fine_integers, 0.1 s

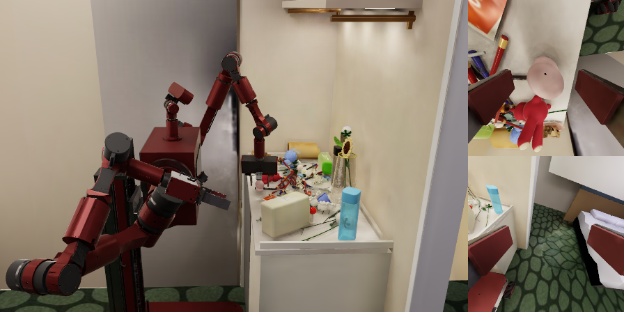R 220 -490 364, 92 1 -38, 12 -95 28, 92. L 377 347 50, 5 33 -94, -99 14 -1, 71. Base. Head 22 38. Camera 242 -1503 856, 1 94 -34, 100 -1 0
21955,-48999,36426,24476,3947,16398,9156,37654,34700,4965,-18830,21566,3182,7104,0,0,0,3813,6618

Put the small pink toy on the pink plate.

21956,-49001,36426,24463,3950,16408,9156,37610,34923,3987,-18833,21585,3215,3122,-1,2,-4,3810,6615
